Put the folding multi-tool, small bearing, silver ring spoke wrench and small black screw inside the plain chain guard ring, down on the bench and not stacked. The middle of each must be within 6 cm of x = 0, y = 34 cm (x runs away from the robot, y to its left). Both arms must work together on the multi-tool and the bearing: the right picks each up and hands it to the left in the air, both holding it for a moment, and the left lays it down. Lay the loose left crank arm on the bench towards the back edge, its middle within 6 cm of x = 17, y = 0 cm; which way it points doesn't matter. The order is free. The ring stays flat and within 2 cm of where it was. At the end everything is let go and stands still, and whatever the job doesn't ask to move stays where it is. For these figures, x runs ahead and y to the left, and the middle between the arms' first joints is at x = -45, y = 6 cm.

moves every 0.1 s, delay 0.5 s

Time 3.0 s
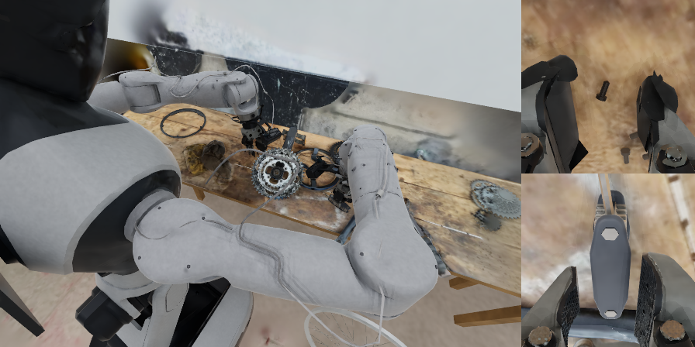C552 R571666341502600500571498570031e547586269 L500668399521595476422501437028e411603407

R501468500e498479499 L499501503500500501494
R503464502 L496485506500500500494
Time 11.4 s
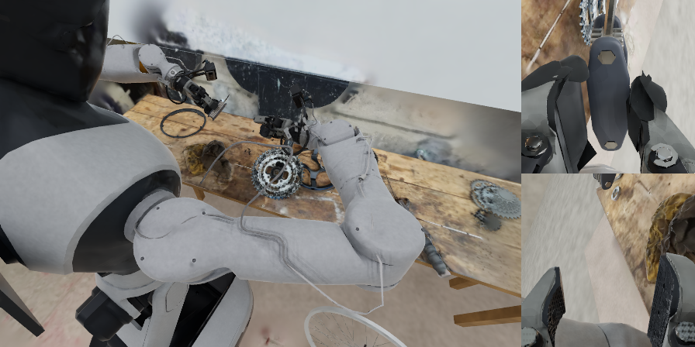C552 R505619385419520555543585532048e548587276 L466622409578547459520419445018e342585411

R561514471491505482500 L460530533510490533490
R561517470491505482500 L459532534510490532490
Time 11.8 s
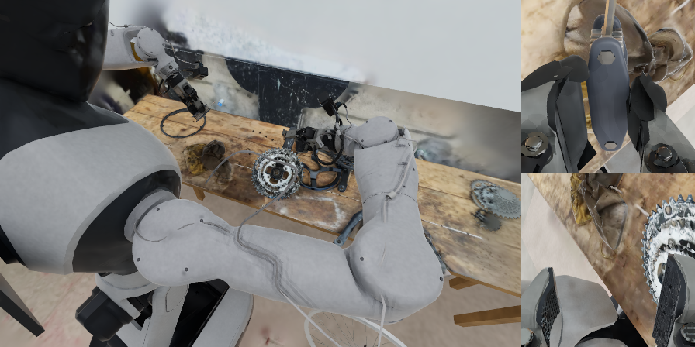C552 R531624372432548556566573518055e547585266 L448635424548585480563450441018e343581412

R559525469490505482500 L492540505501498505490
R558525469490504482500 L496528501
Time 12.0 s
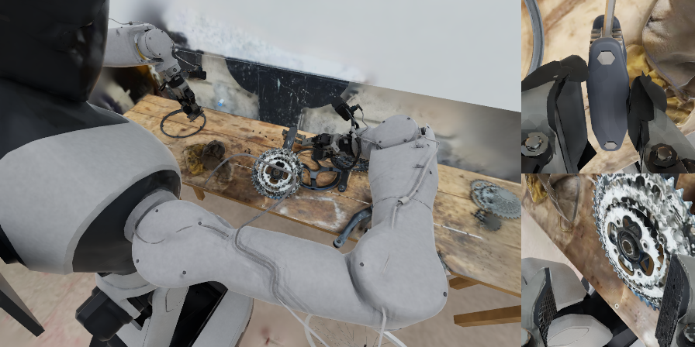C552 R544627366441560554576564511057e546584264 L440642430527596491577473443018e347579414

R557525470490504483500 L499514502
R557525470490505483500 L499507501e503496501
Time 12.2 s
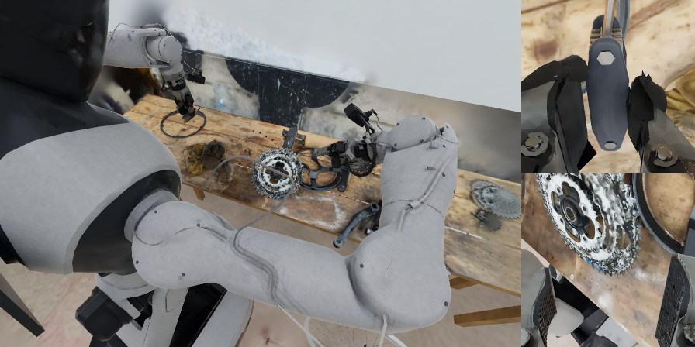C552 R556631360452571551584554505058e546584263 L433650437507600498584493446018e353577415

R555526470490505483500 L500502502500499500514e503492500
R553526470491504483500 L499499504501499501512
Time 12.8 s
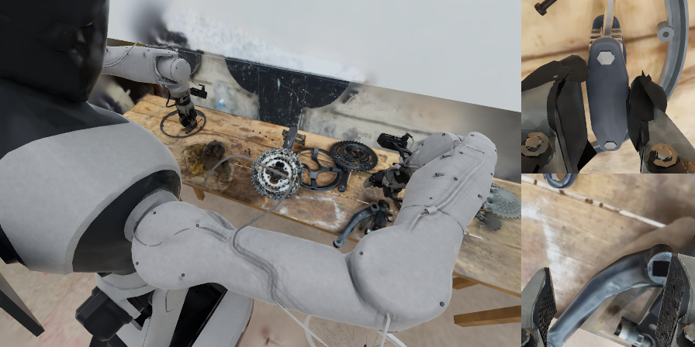C552 R594646341490592537598516488058e546583264 L430665438500600500586500448019e357580417

R500502498 L436490466503524496518
R500502498 L438493466503524495507
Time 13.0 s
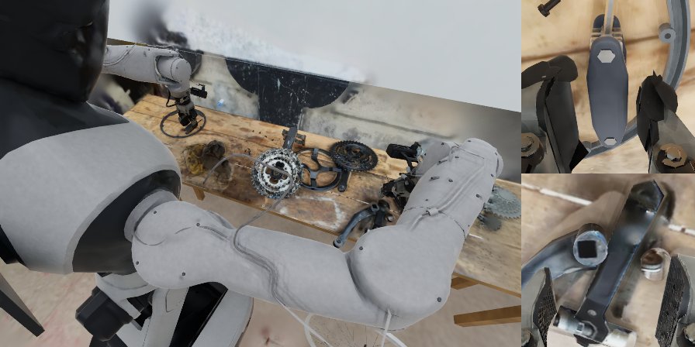C552 R604651335501595532599503485058e546584265 L429664438499600500585501448029e356579417

R500502497 L437497466503524495500
R500502497 L438499466503524495500
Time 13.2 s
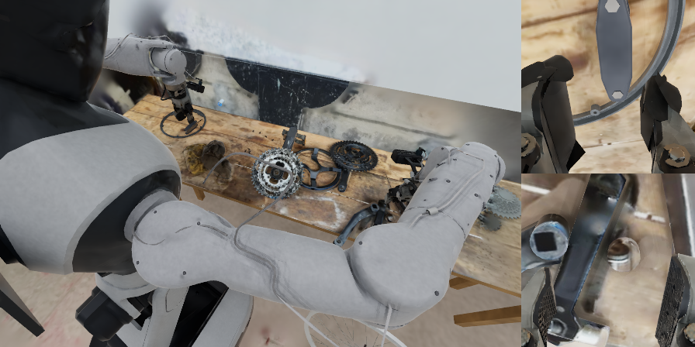C552 R609653333506596529599499484058e547584266 L426655436501600501582500442036e351576414

R499501498 L441507467502520495500
L443514470502515495500
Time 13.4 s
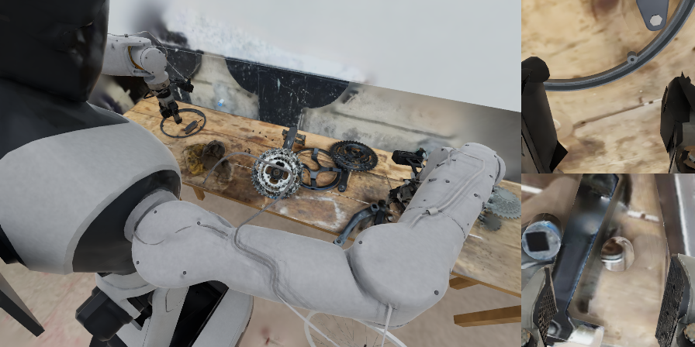C552 R609653333507596529599498484058e547584266 L414652431504600503570500429054e337576407

L458519477501507498500e483495435
L474521485e492480463
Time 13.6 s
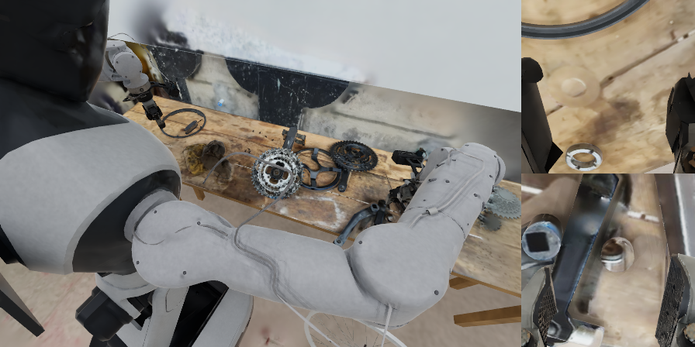C552 R609653333507596529599498484058e547584266 L400651424508600505555500416059e322580395

L485513491
L493505496
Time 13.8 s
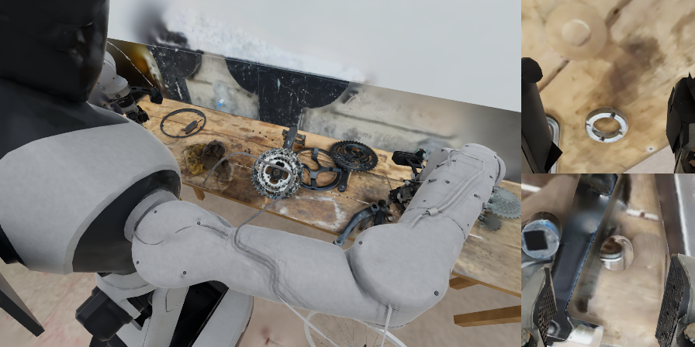C552 R609654332507596528599498484058e547584266 L387651417512599505538500407059e311587379

L499500500
hold
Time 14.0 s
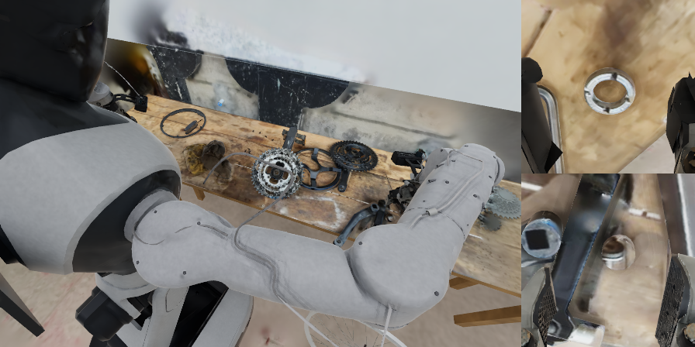C552 R609654332507596528599498484058e546584266 L376654411515599505528501404059e305591363

hold
R502511496498509501489 L492511503498500507500
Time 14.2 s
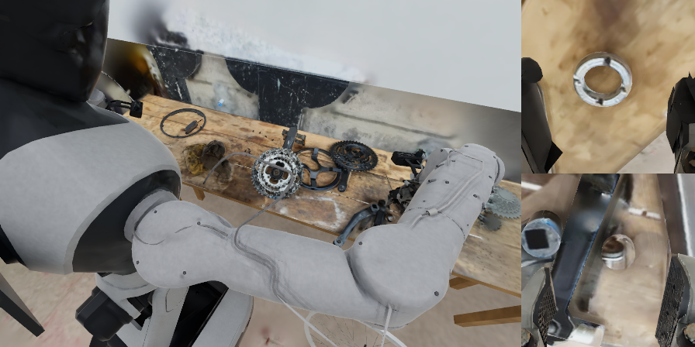C552 R609654332507596528599498484058e546584266 L372658409515599506528501404059e304587357

R503521491495518502489 L486522505496500514500
R501527489494520502479 L490522502496501511500
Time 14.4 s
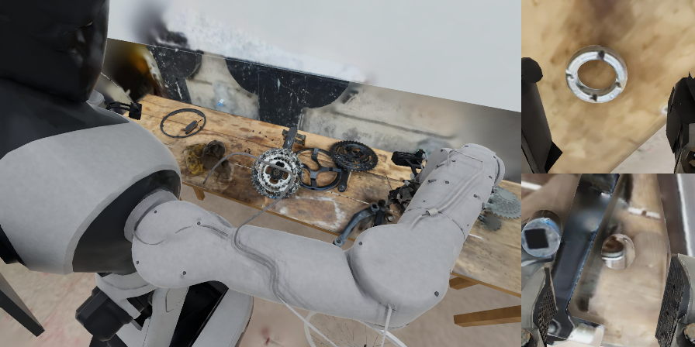C552 R609654332507596528599498484058e546584266 L371659408515599505528501404059e304587356

R500527490495519502485 L495518500497500505500e505488520
R499523495497511502490 L498512500e503488511
R499518498498504501500 L498508500
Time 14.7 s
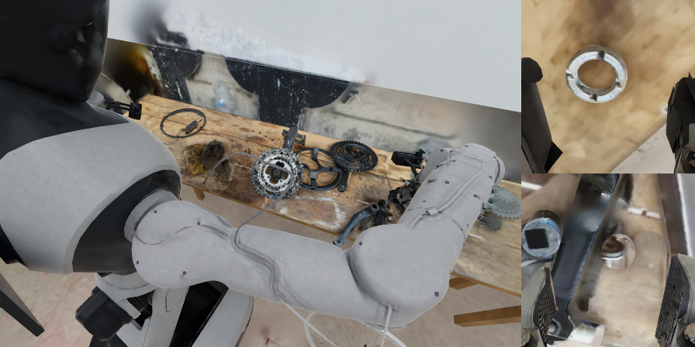C552 R609654332508596528598498481056e547584266 L371659409513599505528501404059e304586358

R500512499 L499504500500500501460
R500508500 L499501500500500500460
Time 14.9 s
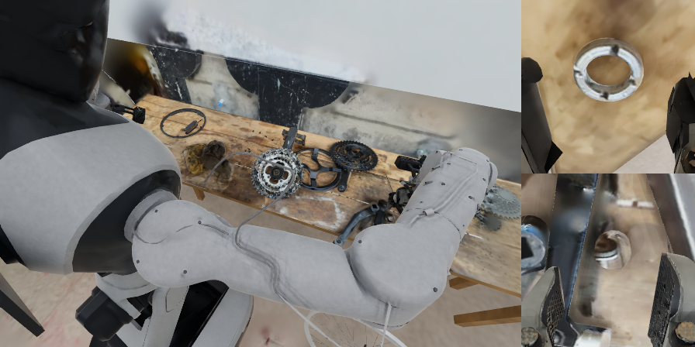C552 R610659330510597523594498466045e547585266 L368664410503600502528501404059e305585363

R501503501500501500468 L500500500500500500460
R501501501500500500468 L500500500500500500462
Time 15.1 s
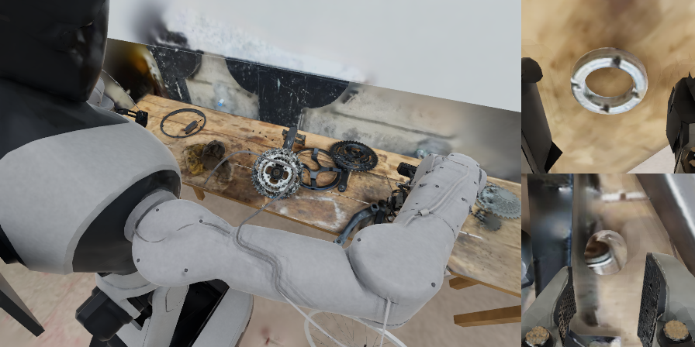C552 R610664328511598518589498455034e547586267 L368667410501600501528500404059e306583367

R500500500500500500476 L500485500500500500462e500492497
R500500500500500500476 L500469500500500500462e499490493
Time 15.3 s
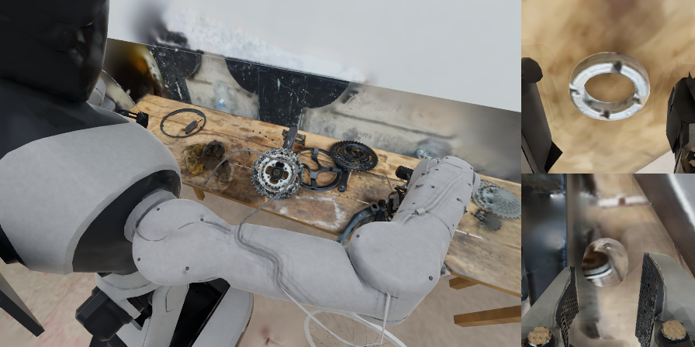C552 R610667327511598517588498453032e547586268 L367668410501600500528500404053e306582368

R500485500501500500476 L499468503
R500469500 L499474503
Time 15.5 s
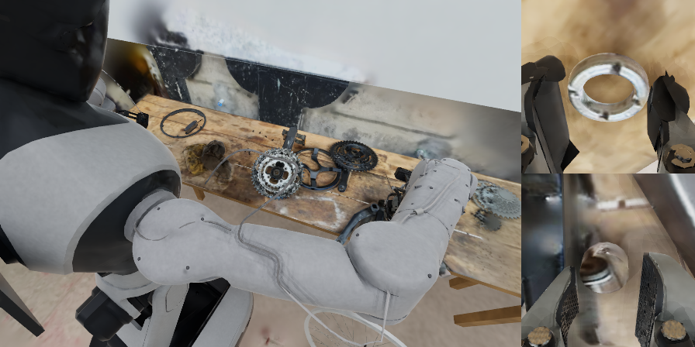C552 R610668327511598517588498453028e547587268 L367668409500600500528500404039e306582368

R501466503 L500486502
R501472504 L501496502e501489500
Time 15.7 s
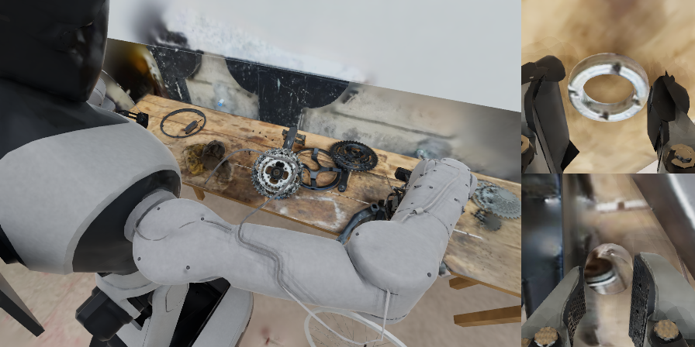C552 R610668327511598517588498453024e547587269 L367667409501600500528500404039e306581368

R501485502 L500499501e501489501
R501494502
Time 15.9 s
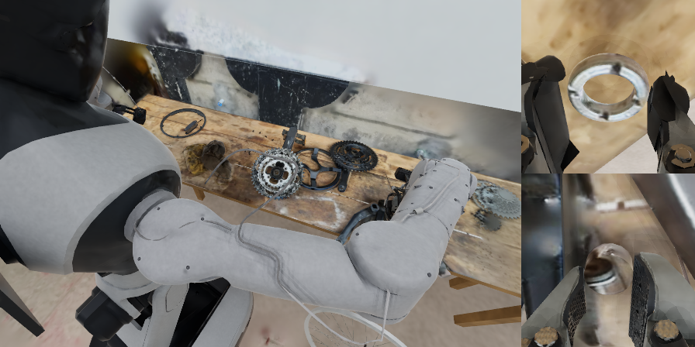C552 R610667327511598516588498453024e547586268 L367661409500600499528499404039e306580366

hold
hold
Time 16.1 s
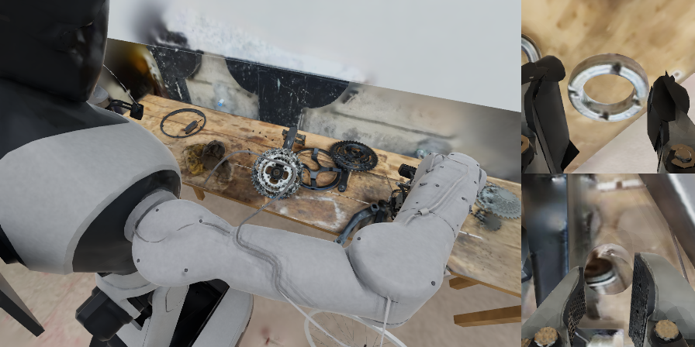C552 R610661327511598516588498453024e547585267 L367656409500600500528500404039e306579365

hold
hold
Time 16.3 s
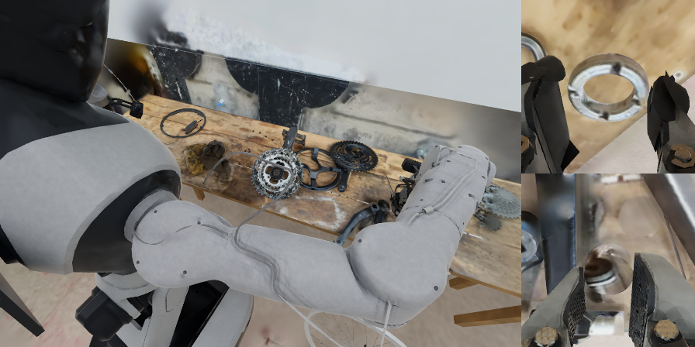C552 R610657327511598517588498453024e547584266 L367656410501600501528500404039e306578365

hold
hold
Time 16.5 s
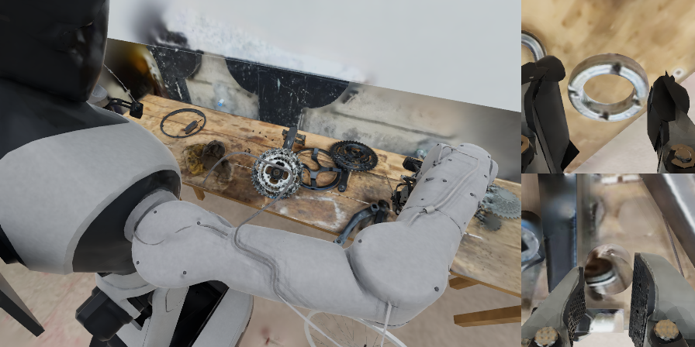C552 R610656327511598517588498453024e547584266 L367656409500600500528500404039e306577365

R482493510503500506490 L518500511500505500490
R464485520507501512490 L536500521500509500490
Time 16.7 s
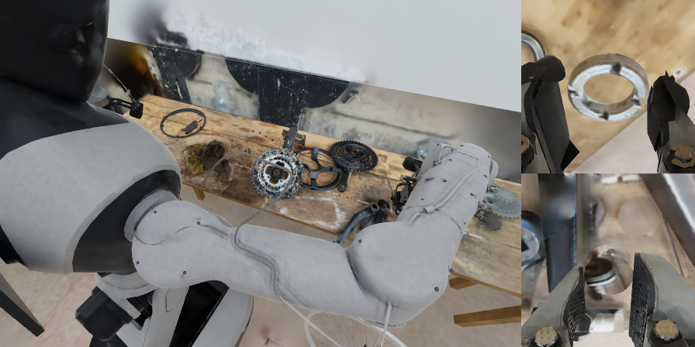C552 R610656327511598517588498453024e547584266 L367656409500600500528500404039e306577365

R451478529510501516490 L552500530501512500490
R445476531511501518490 L558499535501513500490
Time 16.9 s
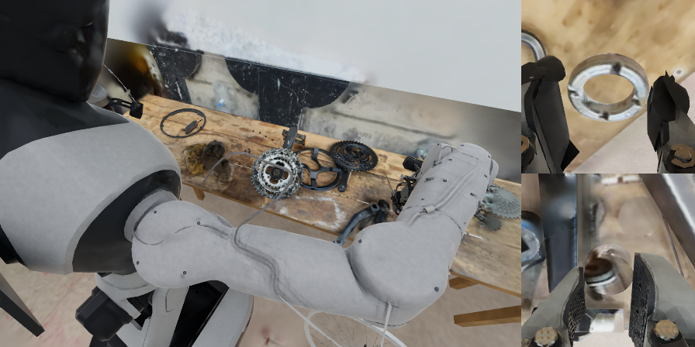C552 R610656327511598517588498453024e547584266 L367656410500600500528500404039e306577365

R443475532512500519490 L561499536500514499490
R442475531512500519490 L561499536500514499490
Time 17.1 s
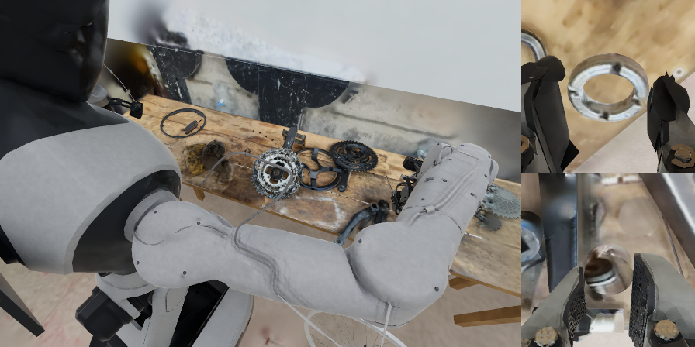C552 R609655328510598518588500452024e547584266 L368656410500600500527500404039e307577368

R443475531511500519490 L561499536500514500490
R442475531511500519490 L560499536501514500490
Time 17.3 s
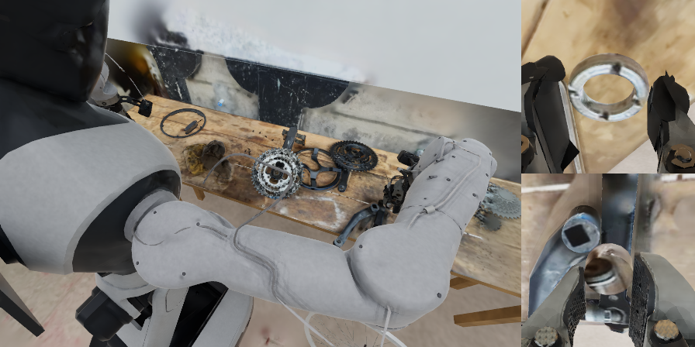C552 R600652333499597524587512452024e546584265 L377656415500600500520500402039e311579378

R442477530511501518490 L546514528501510500490
R442479530511501518490 L531529519500506500490
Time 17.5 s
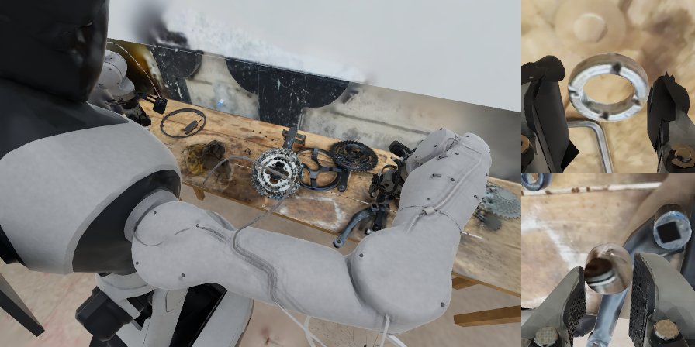C552 R588647340486594532583528453024e546584263 L389656422500600500510500400039e319582392

R440481530511500519490 L512531507499503501490
R440483530511500519490 L502524501
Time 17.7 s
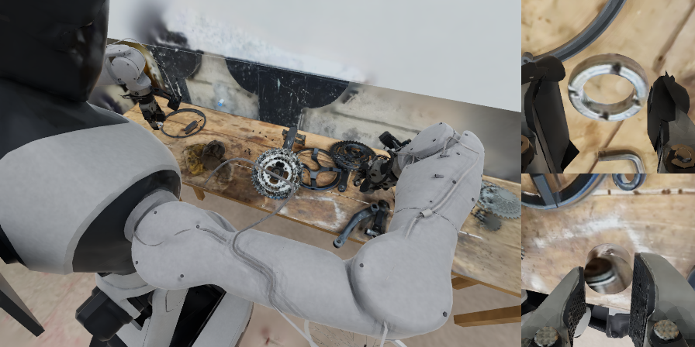C552 R575641347473588540578544455024e546584262 L401656430500600500499500400039e329585402

R440485530511500519490 L499514499e503494502
R439486530510500519490 L500508498e503490502
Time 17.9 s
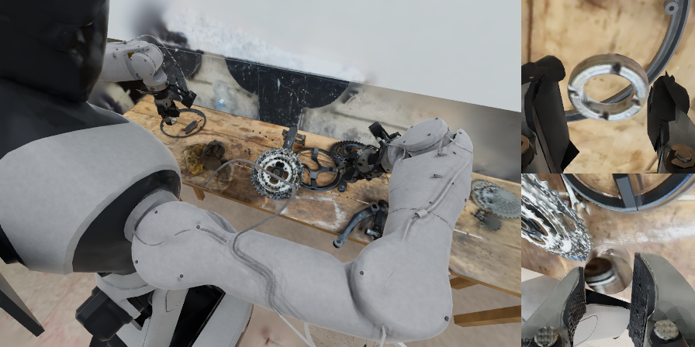C552 R563636354462579548570558459024e545585261 L412657437501600501490501401039e340587410

R438487530510500519490 L499501502501500500514
R437487530511500520490 L500500501500500500511
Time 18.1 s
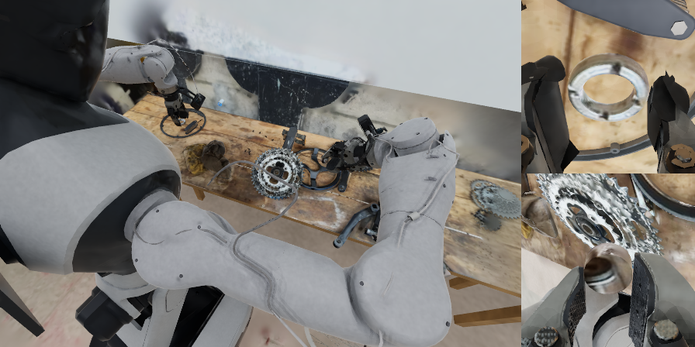C552 R551631361452569555561571464024e545586259 L418663440501600501486501401039e345589413

R437488530510500520490 L501478500500500500509
R437489530509500519490 L502457499500500499500
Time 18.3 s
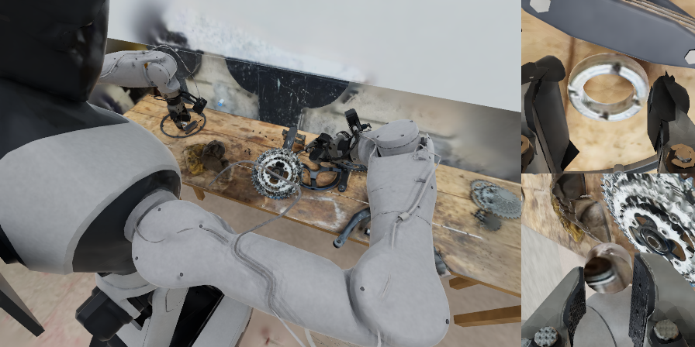C552 R538627368444556561550582471024e545587259 L418667440501600500486501401039e347590413

R438491530508499516490e505517529 L522450490496503484500e486480493
R440494529506499513490e503519534 L538455479491506472500e479486490
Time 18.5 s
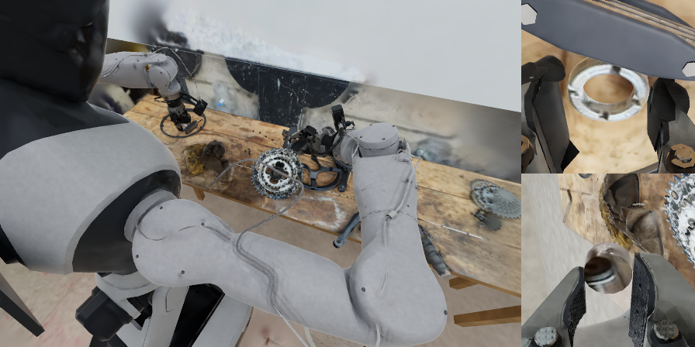C552 R526623375437542565537590478024e545588260 L418668440501600500485500401039e347588414

R454497523504500509490 L540460476489507469500
R466500516501499504490 L541464475488508467500
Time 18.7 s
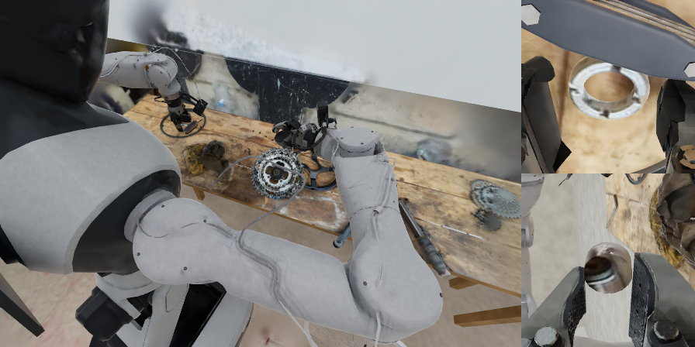C552 R513619382433526569523596486024e546589263 L418667439500600500486500401049e347587414

R484500509 L540467474488508467505
R494500502 L538469474488507467505
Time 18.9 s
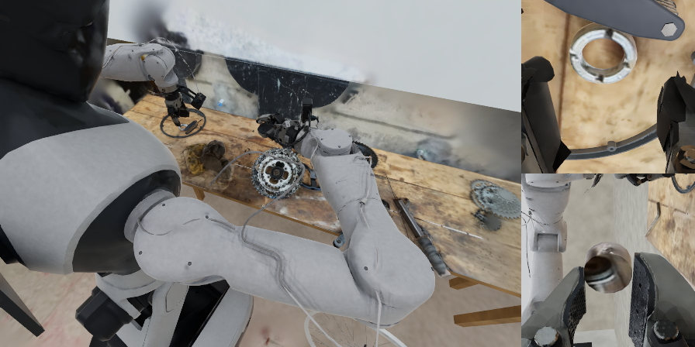C552 R501616389431513571511599493024e547590269 L420658438506600497484498401049e345585413

L538469473487507467506
L537471473487508468500
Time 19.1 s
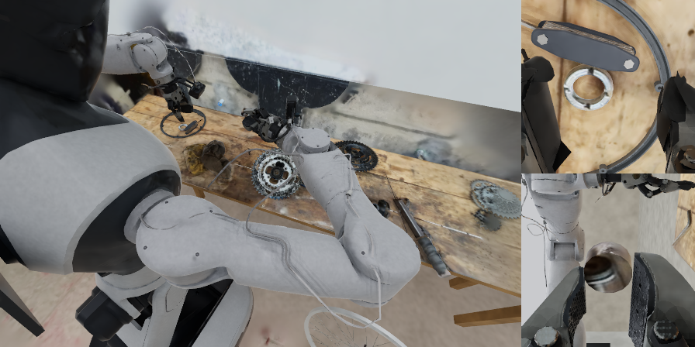C552 R490614395430504572503600497024e548594275 L429648433528595489479494402049e341582411

L539470473487508468500
L541470472486508468500e518533507
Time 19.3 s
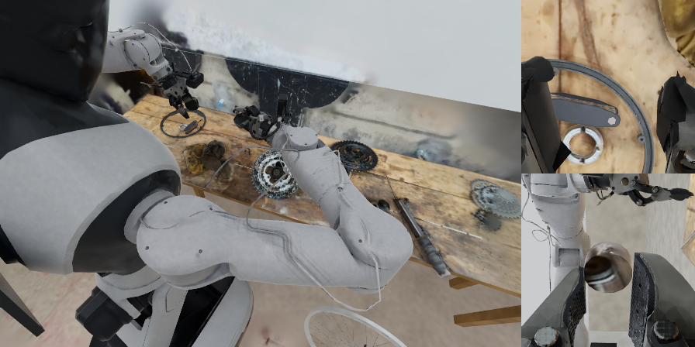C552 R484614398430502571501600498024e548595279 L438641427550584478470492405050e338583409

L543473470488507471500e526538509
L546475468489506474500
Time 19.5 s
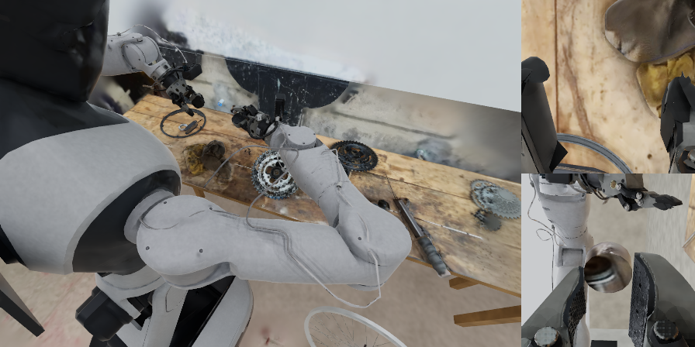C552 R484614398430502571501600498024e548595280 L447633421568566467463492407054e336585408

L538485473493504485500
L528495480497502494500
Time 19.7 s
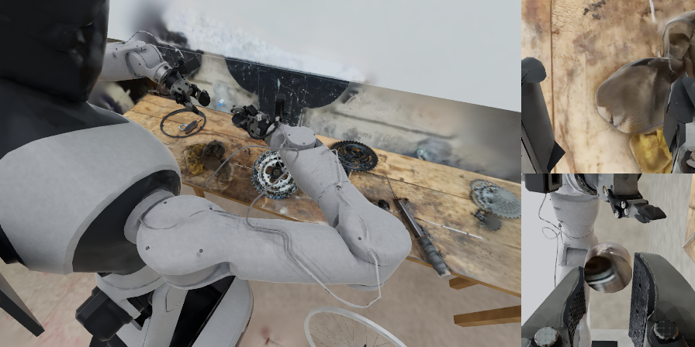C552 R484614398430502571501600498024e548595280 L455626416579544458456494411056e337589408

L514498491
L505500497
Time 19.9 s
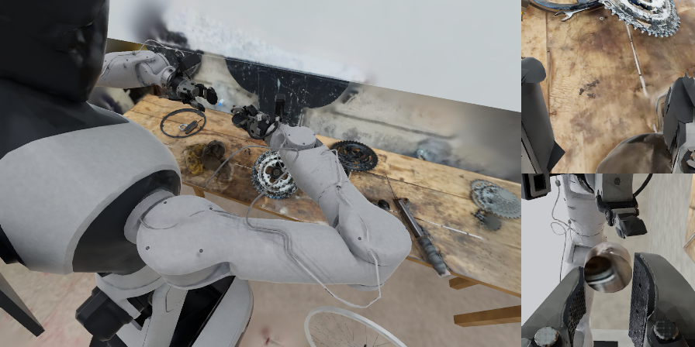C552 R484614398430502571501600498024e548595280 L464619410584521450450497414056e341595410

hold
hold
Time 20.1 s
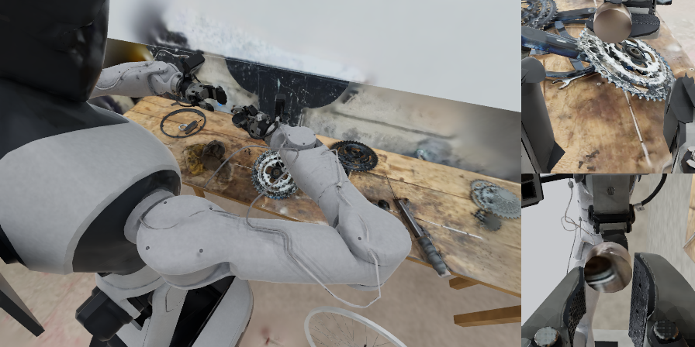C552 R484614398430502571501600498024e548595280 L473614404584503446446500416056e347601412

hold
L507501495500500500486
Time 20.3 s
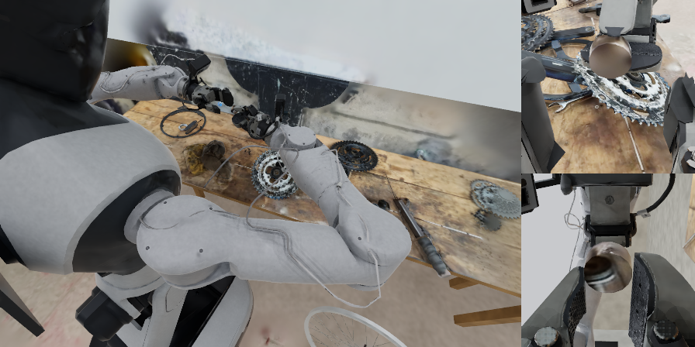C552 R484614398430502571501600498024e548595280 L477614401584500445445501416056e351604412

L514503490500500500486
L514503488500501500491
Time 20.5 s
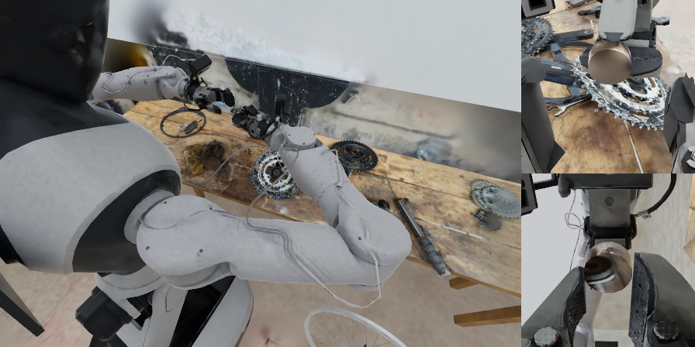C552 R484614398430502571501600498024e548595280 L478614400583499445445501417056e352604413

L511501490
L507501494500500501495
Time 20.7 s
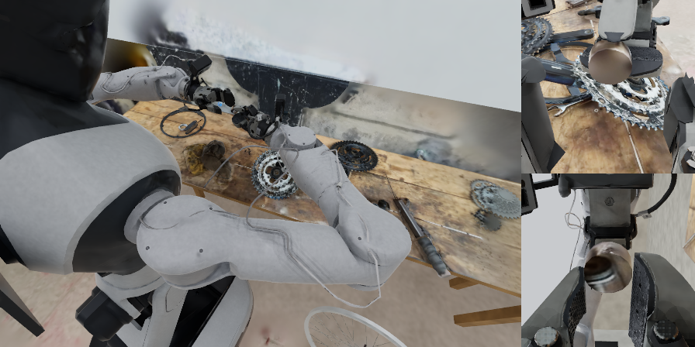C552 R484614398430502571501600498024e548595280 L478614400583499445445501417056e352604413

L505500497500500501495
L502500498500500500460
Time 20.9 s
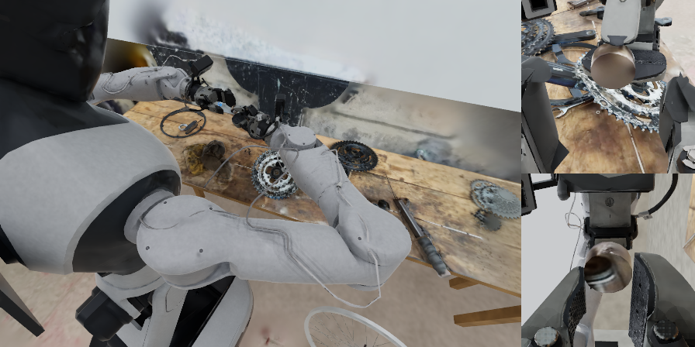C552 R484614398430502571501600498024e548595280 L480614400584499445445501416048e353605413

L501500499500500500461
L500501499500500500475e500494502
